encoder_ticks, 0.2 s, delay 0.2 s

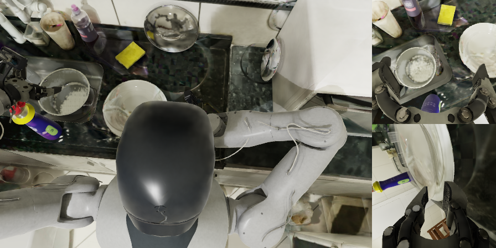R joints 39 -60 -47 -129 104 -3 -14, 325 59 68, 28 77 -58, -20 -54 -82, 24. L joints 68 67 -40 -117 -19 -43 16, 361 441 267, 75 -30 -59, -40 -92 -4, 120. Camera 18 -44 1008, 30 2 -95, 10 -100 1
2489,1364,1518,583,3229,2009,1893,24,2819,2807,1597,714,1828,1554,2224,120

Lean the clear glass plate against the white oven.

2438,1304,1539,636,3236,1996,1875,24,2819,2807,1597,714,1828,1554,2224,120
